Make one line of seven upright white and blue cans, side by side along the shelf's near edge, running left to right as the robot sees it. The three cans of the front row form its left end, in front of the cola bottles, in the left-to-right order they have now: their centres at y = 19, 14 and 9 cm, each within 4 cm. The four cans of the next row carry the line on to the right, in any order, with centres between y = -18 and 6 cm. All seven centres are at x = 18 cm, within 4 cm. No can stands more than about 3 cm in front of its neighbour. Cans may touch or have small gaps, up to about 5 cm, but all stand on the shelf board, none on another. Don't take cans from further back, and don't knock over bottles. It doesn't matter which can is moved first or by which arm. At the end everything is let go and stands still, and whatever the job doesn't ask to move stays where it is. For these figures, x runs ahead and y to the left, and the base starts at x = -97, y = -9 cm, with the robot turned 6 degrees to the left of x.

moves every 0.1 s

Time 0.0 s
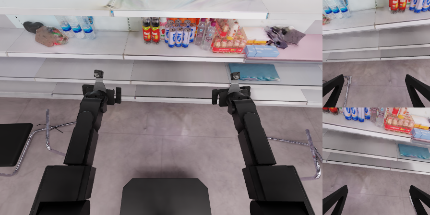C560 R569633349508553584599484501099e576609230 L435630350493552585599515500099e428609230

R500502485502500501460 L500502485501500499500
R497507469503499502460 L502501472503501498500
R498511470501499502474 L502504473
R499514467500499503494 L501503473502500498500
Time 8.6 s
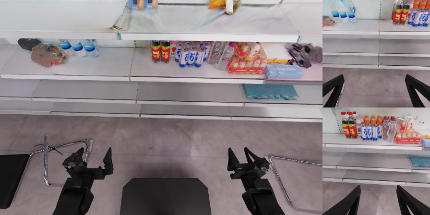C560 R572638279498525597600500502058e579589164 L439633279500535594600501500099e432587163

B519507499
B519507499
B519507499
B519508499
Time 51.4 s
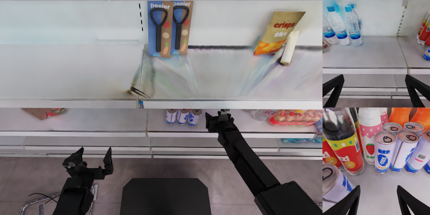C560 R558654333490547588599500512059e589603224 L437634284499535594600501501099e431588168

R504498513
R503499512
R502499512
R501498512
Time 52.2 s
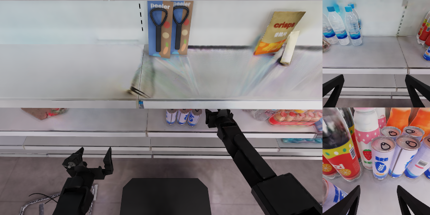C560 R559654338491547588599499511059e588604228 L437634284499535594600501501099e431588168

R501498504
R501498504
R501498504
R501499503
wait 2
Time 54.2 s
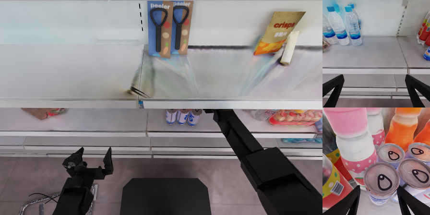C560 R558654356492547588600500509059e583603245 L437634284499535594600501501099e431588168

R502500508
R503500509
R504500510
R505500506
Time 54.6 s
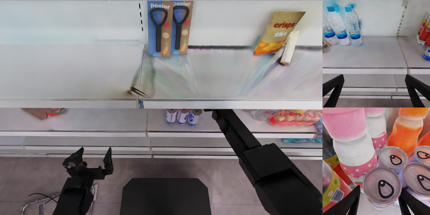C560 R557654358492547588600500510059e583602248 L437634284499535594600501501099e431588168

R505500503
R504501501
R505500501
R505500501
R504500501
R503500501
R503500501
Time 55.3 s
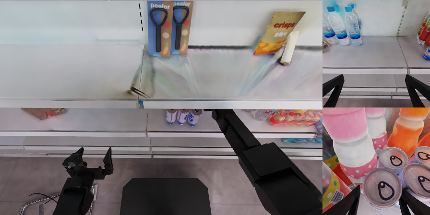C560 R557654359492547588600499509059e583602248 L437634284499535594600501501099e431588168

R502500501500500500471
R502500501500500500471
R500500500500500500481
R500500500500500500481
R500500500500500500481
R500497498
R499494496
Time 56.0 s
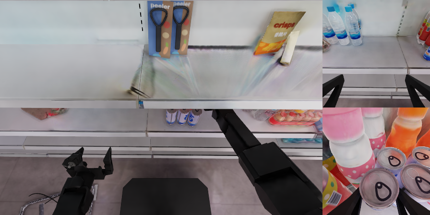C560 R558654359493548588600499508050e583602248 L437634284499535594600501501099e431588168

R500495489500498500490
R501494485501496500490
R504496477501493500490
R505498472501491500490
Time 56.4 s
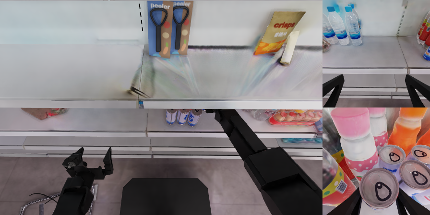C560 R558652354487548587599500515050e587601244 L437634284499535594600501501099e431588168

R503498468501487499490
R500498467501483499490
R496497468501481500490
R494498470501482500490
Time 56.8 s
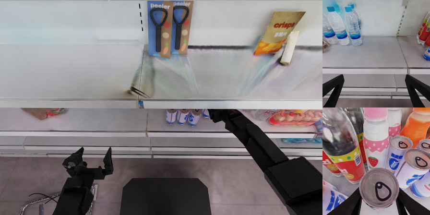C560 R558652343467547582593500538050e597598237 L437634284499535594600501501099e431588168

R496498480501490499490
R494500483500492499490
R488500482500490501490
R490501481501491500490
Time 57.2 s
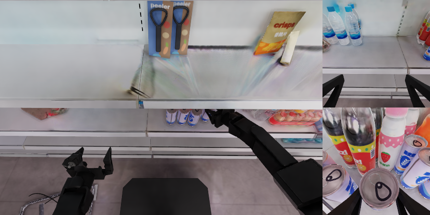C560 R555652338457547577587500549050e602596236 L437634284499535594600501501099e431588168

R495501485500495499490
R494502487500496499490
R491500489501496500490
R491500490500496500490
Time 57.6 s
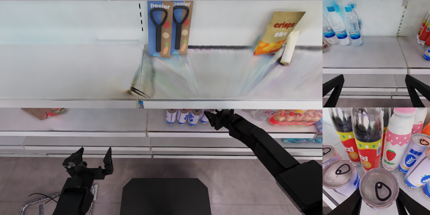C560 R554652336454547575585500552050e603595236 L437634284499535594600501501099e431588168

R491501489500496500490
R494500491501497499490
R497501493
R498502493
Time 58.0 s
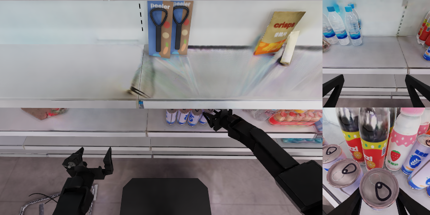C560 R552652335452547574584500555050e603595236 L437634284499535594600501501099e431588168

R499504493
R499506493
R500506493
R500505494
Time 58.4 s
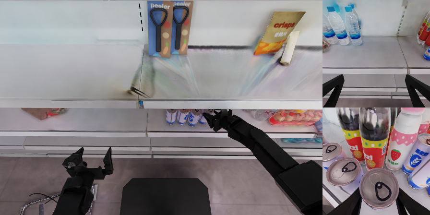C560 R552653334452546574584499555050e603595236 L437634284499535594600501501099e431588168

R499503495
R499503495
R498503494
R498502494
R498502495
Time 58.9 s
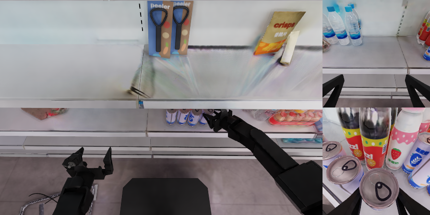C560 R552654334452547574584499555050e603595236 L437634284499535594600501501099e431588168

R498501496
R499501497
R499501498
hold
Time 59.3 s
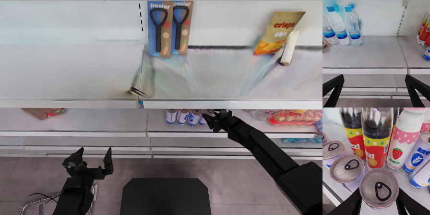C560 R552654333451547574583499555050e603595235 L437634284499535594600501501099e431588168

hold
hold
R500501500499500500514
R501501500499500500510
R501500500500500501508
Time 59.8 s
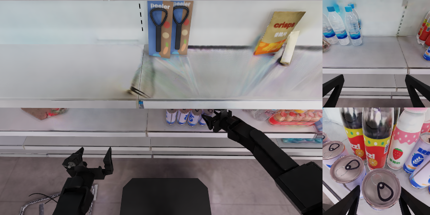C560 R551653333451546574583499556059e603595235 L437634284499535594600501501099e431588168

hold
R502502500
R502502500
R507501494
R512501487
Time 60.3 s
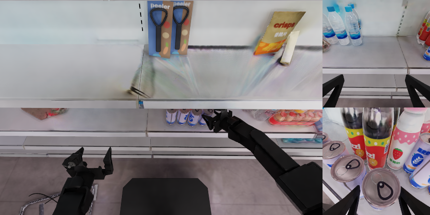C560 R552654332451546574583499556059e604595234 L437634284499535594600501501099e431588168

R518502481499502500500
R518502480499503500500
R522498490501509500500
R528496498501515501500
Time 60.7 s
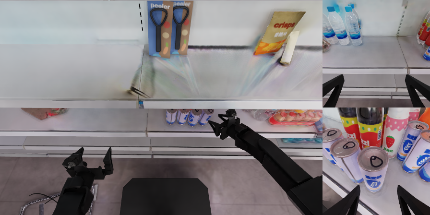C560 R561655326458548577587499549059e606593227 L437634284499535594600501501099e431588168

R525497504501517502500
R520498508501518501500
R513498514501520502500
R505498516501519503500
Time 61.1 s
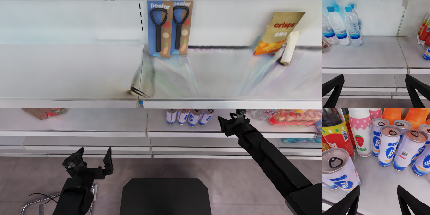C560 R572655330481548586597496523059e603596223 L437634284499535594600501501099e431588168

R499499519501514503500
R498497521501509503500
R499496522501507502500
R501494523502504501500
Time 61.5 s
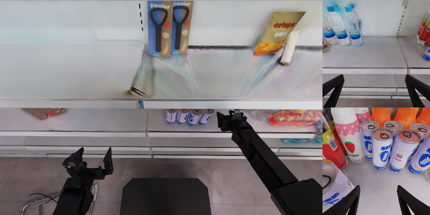C560 R572654334490548587599499512059e597599224 L437634284499535594600501501099e431588168

R498497519
R499499515
R496499514
R495498514
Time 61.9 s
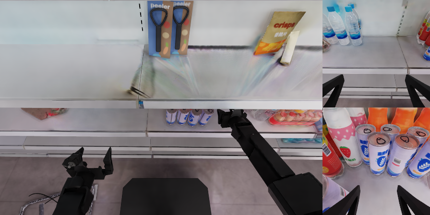C560 R574654339491547588599498511059e596600228 L437634284499535594600501501099e431588168

R495497514
R495497514
R495498511
R495498508
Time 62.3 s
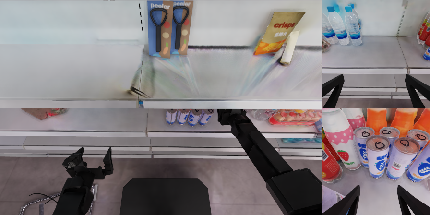C560 R574654341492547588599499510059e596600230 L437634284499535594600501501099e431588168

R495498506
R496498507
R496498506
R496497507
R496497505
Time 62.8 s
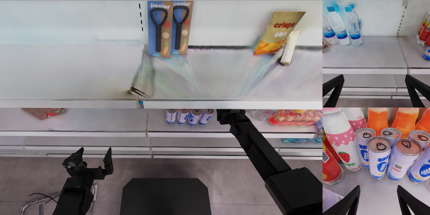C560 R573654342491547588599499510059e595600231 L437634284499535594600501501099e431588168

R498499503
hold
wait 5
R499500508500502500500
R499500516
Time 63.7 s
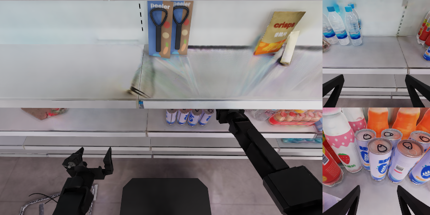C560 R572654344492547588600500509059e594600233 L437634284499535594600501501099e431588168

R496499524501502500500
R499500526501503499500
R499503523
R498505519
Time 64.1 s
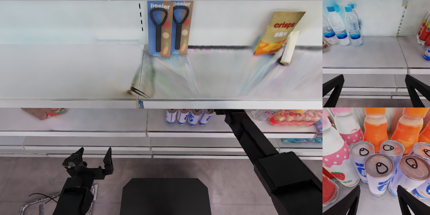C560 R572653354495545589600500505059e590601242 L437634284499535594600501501099e431588168

R499505514
R500504510
R499504508
R498503507
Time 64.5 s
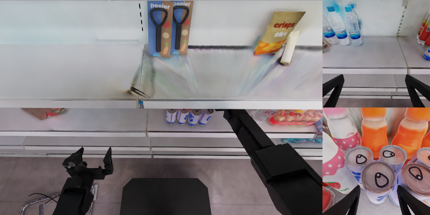C560 R572653359496546589600500505059e589600247 L437634284499535594600501501099e431588168

R499502507
R499502504
R500502504
R499502505
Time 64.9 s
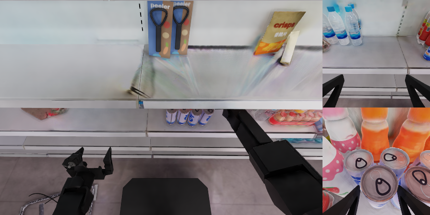C560 R571653361495546589600500505059e588599250 L437634284499535594600501501099e431588168

R500501507
R500501505
R502501502
R502501499
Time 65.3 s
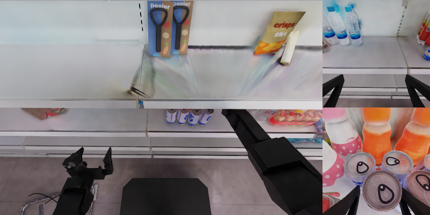C560 R570653363495546589600500506059e588599251 L437634284499535594600501501099e431588168

R502501499
R502501499
R502501499
R502501499
hold
R501501499499500500471
R500501499499500500471
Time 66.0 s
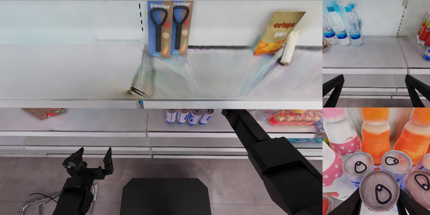C560 R571653363496546589600500505050e588599251 L437634284499535594600501501099e431588168

R499500500500499500481
R499500500500499500481
R498501500500499500481
R499497498
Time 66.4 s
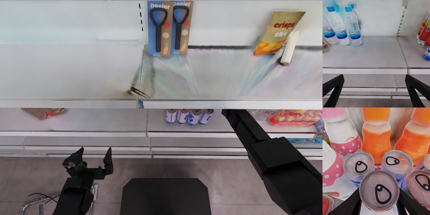C560 R570653363495546589600500506050e588599251 L437634284499535594600501501099e431588168

R499494496500498500490
R501495489500495500490
R502494485501492500490
R505495477501488500490
